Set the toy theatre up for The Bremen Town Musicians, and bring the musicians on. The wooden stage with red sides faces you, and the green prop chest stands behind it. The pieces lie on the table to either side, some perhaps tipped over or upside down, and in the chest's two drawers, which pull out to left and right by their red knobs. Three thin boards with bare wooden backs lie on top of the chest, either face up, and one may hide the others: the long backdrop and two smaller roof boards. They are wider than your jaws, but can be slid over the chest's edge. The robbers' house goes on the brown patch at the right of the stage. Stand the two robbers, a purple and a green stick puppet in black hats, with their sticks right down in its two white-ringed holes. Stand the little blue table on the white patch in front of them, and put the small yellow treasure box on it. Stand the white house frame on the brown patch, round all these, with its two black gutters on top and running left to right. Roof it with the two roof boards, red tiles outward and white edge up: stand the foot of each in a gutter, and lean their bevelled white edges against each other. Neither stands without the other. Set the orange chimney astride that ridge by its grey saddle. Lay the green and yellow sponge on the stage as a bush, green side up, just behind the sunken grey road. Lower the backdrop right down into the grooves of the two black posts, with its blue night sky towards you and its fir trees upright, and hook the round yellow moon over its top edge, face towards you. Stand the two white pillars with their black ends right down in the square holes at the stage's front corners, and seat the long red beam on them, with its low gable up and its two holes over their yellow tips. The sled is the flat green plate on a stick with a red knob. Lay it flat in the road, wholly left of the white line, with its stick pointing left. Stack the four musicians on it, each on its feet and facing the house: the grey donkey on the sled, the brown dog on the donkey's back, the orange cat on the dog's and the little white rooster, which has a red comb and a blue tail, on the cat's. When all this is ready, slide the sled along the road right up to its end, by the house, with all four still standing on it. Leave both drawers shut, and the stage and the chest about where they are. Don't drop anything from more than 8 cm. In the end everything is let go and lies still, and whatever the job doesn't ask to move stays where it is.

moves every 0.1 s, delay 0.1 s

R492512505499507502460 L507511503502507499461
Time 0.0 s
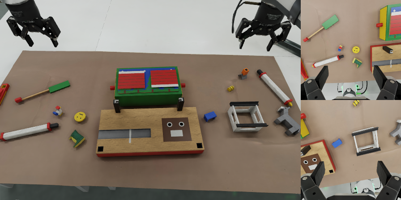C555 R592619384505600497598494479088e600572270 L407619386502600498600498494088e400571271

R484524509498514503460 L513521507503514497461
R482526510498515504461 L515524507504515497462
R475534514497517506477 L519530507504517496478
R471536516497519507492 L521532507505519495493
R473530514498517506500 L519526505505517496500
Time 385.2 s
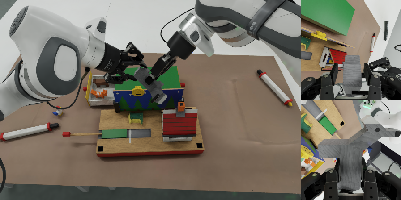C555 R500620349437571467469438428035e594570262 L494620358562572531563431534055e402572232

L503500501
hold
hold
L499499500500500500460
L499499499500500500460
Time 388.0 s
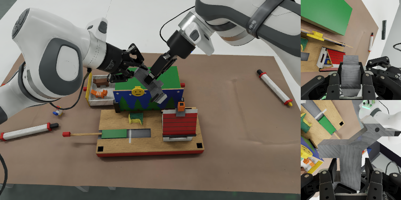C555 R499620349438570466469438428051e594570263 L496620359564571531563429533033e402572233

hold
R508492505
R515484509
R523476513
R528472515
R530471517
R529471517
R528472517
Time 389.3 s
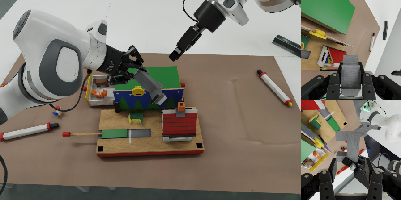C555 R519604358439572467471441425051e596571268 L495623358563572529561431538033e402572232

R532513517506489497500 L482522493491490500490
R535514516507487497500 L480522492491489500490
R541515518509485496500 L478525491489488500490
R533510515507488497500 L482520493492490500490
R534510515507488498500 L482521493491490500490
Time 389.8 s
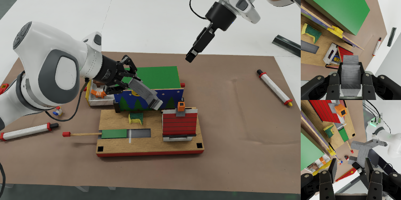C555 R532610364448578465479448417051e596573273 L489632355560575527556436553033e402572230

R536512516508487497500 L482522492490489500490
R542514517509485497500 L480525491489488500490
R533511514507488497500 L483519493492491500490
R534511515507488498500 L483520493492490500490
R537512516507487497500 L482521492491489500490
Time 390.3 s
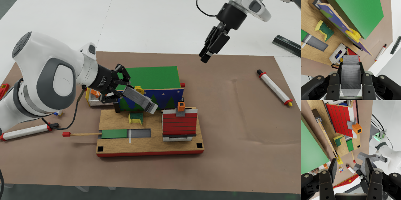C555 R544615369455582465489457411051e597574278 L484640353557578524550444566033e402573228

R542514517508485497500 L480525491489488500490
R534510513506488497500 L484519493491490500490
R535510514507488497500 L483520493491490500490
R537511515507487497500 L483521492490489500490
R542513517509485497500 L481524491489488500490
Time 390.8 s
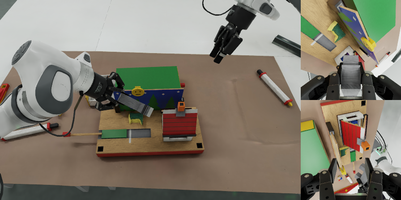C555 R557620374464587467500464407051e597576281 L478648350555581520541452578033e403573227

R533510514506488498500 L484519493492490500490
R535511515507488498500 L483519493492490500490
R537512516508487497500 L482520492491489500490
R542514519509485496500 L480523491489488500490
R533511516507489497500 L484518493492491500490
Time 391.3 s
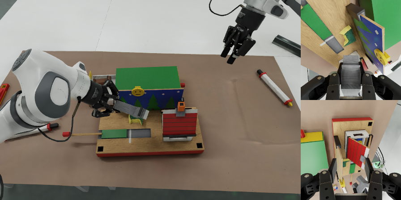C555 R570624378472591469513472405051e598577283 L473657347553583516531463587033e403574226

R534512517508489498500 L483519493491490500490
R536513519508488498500 L483520492490489500490
R542515521510485497500 L481523491489488500490
R533512516507488498500 L485518494492491500490
R534513516508488497500 L484519494491491500490
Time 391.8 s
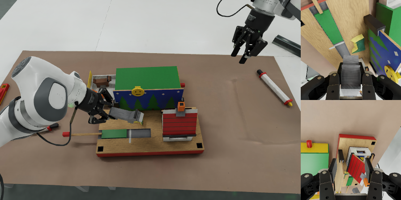C555 R583629384480594474526479406051e600578285 L467665344551585512521474594033e404574226

R537514516508487497500 L483520494490490500490
R542516518509486496500 L481524493488488500490
R533514512507489498500 L485519495491490500490
R535515512507488498500 L485522495490490500490
R537516513508487497500 L485524495490490499490
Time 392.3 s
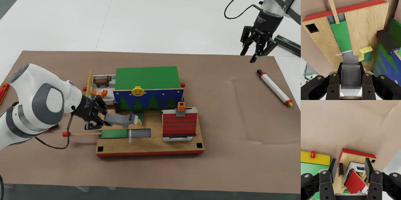C555 R595633390487597480538486408051e601578286 L461672341550586508510485598033e405574227

R543518515509485496500 L483528494488489499490
R533515510507488497500 L487523497490491499490
R535516510507488498500 L491525500492493499490
R537516511508487497500 L494527502493495499490
R540517513508486497500 L496530503494495500490
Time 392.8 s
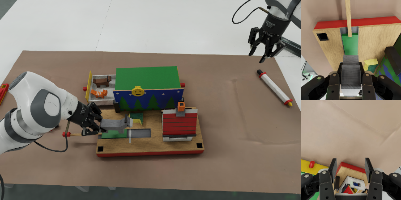C555 R608638396493599487550492414051e603578286 L456680338550586504500495600033e406573228

R534514509507489497500 L496527505496496500490
R530513507506490498500 L497520507498497501490
R526511506505490498500 L499513508
R523510505505491498500 L500507508
R521509504505492498500 L500505508
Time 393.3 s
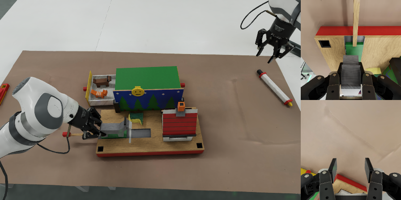C555 R619643400497600494560497420051e604578286 L455686337550586502496500600033e406572232

R519509503504493498500 L500505508
R516508502503494498500 L500505508
R515507501503494498500 L501505507
R514506501503495498500 L501504506
R514506501503495498500 L501502505
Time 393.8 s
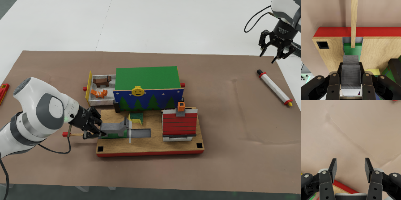C555 R624645402499600497564499423051e605578286 L454687338550587503495499600033e406572233

R514506501503495499500 L501500504
R511505500502496499500 L501499503
R509504499502497499500 L501499501
R507503498501497499500
R505503498
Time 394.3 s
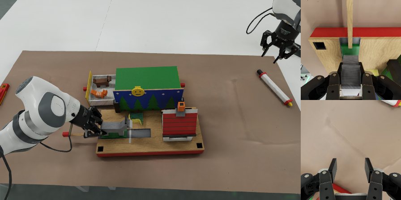C555 R626646403500600499566499425051e606578286 L455688339550587502496500600033e406571236

R505503497
R505503497
R505503497
R503501497
R502499497
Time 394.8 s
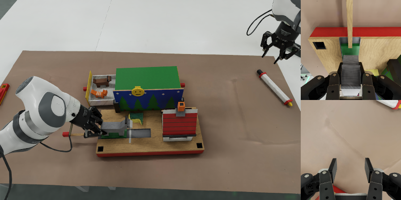C555 R628647403501600499568499426051e606578286 L455688339550587502496500600033e406571236

R500498497
R499497497
R498497497
R499498498
hold
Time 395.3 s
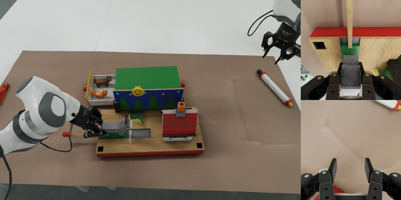C555 R628646403501600500568499427051e606578285 L455688339550587502496500600033e406571236

hold
hold
R499501501
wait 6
L500502499500500498490
L501504499500499497490
L500507499
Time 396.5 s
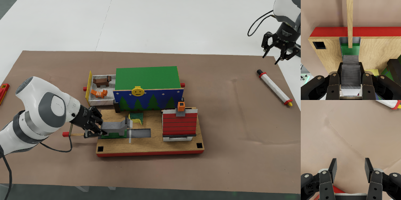C555 R628646402500600500568499427051e606578285 L455688339550586503496500600033e406571236

L499510500
L499511501
L499509503
L500507504
L500506504
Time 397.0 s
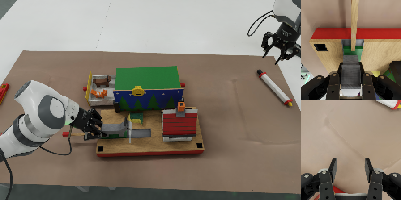C555 R628646402500600500568499427051e606578285 L455689338552585503495500600033e406571236

L501505505
L501505504
L502505503
L503504502
L502501502
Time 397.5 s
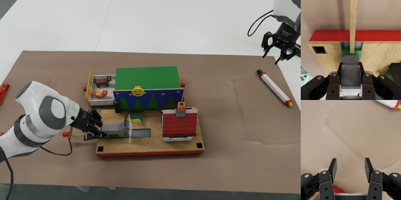C555 R628646402500600500568499427051e606578285 L454691338552586503495499600033e406571237

L502500502
hold
hold
hold
hold
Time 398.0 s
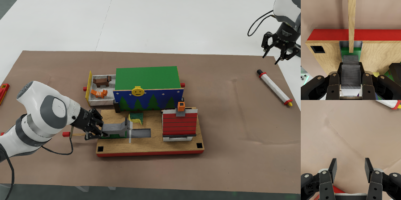C555 R628646402500600500568499427051e606578285 L455691339552585503495500600033e406571238

hold
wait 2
L499500500500500500521
L499500500500500500521
L499500500500500500521
L499500500500500500513
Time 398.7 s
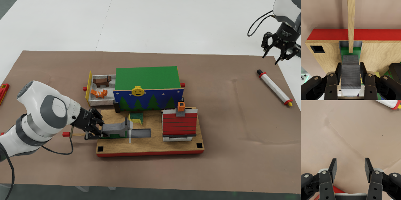C555 R628646402501600500568499427051e606578285 L455691339552585503495500600046e406571239

hold
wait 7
L496494499
L493488499
L486477498
L480466496
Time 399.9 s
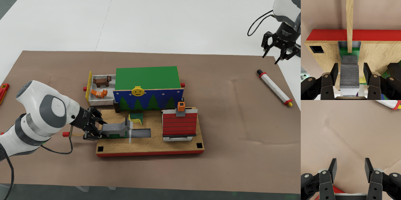C555 R628646403501600500568499427051e606578285 L454690339552585503495500600054e406571238

L475457494
L472451492
L470450490
L470451489500498502500
L476467504499497505500
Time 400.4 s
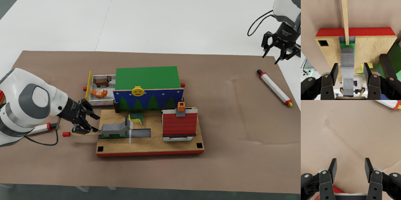C555 R628646403501600500568499427051e606578285 L447678340554584502497499600054e405572232

L482482519499496508500
L488496533497496511500
L493502527497497509500
L495507536496497510500
L494510541496497510500
